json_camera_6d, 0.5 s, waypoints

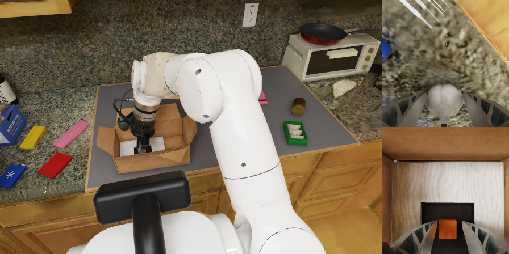R -169 75 847, -24 73 64, -20 -68 70, 30. L -737 197 823, -35 48 80, -55 58 -60, 41. Camera 735, 0 -72 -69
{"right": {"position": [-0.169, 0.075, 0.847], "rotation": [-0.950, -0.041, -0.310, -0.199, -0.683, 0.703], "gripper": 0.030}, "left": {"position": [-0.737, 0.197, 0.823], "rotation": [0.755, 0.653, -0.059, -0.552, 0.584, -0.595], "gripper": 0.041}}

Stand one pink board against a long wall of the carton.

{"right": {"position": [-0.169, 0.032, 0.805], "rotation": [-0.950, -0.042, -0.308, -0.196, -0.686, 0.700], "gripper": 0.030}, "left": {"position": [-0.737, 0.198, 0.822], "rotation": [0.757, 0.650, -0.071, -0.553, 0.579, -0.599], "gripper": 0.000}}
